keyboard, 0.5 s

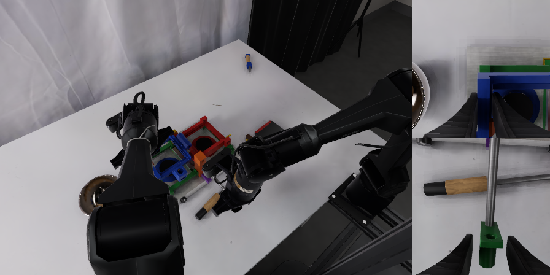R 73 617 278, -8 99 11, 77 -1 64, 35. L -166 588 389, -18 96 23, 78 0 63, 14. Camera 697, 0 79 61, 100 0 0

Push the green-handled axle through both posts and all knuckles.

R> f1 L> x14
